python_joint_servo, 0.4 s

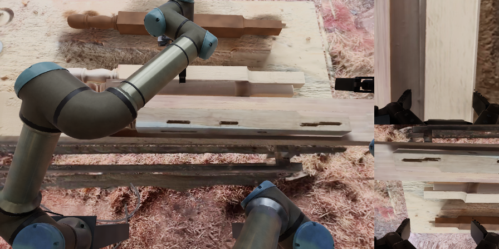R joints 44 -126 110 -96 -70 -41, 377 -438 426, 49 0 -87, 1 100 0, 87. L joints 52 -39 53 -85 -104 56, 609 -15 65, -40 0 -92, 92 0 -40, 88. Camera 65 -20 1008, 33 -1 -94, -1 -100 1
right.servo_j([0.765, -2.205, 1.924, -1.672, -1.219, -0.719])
right.gripper.move(0.087)
left.servo_j([0.912, -0.681, 0.929, -1.484, -1.823, 0.970])
left.gripper.move(0.088)

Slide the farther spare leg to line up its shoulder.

left.servo_j([0.915, -0.680, 0.914, -1.484, -1.813, 0.969])
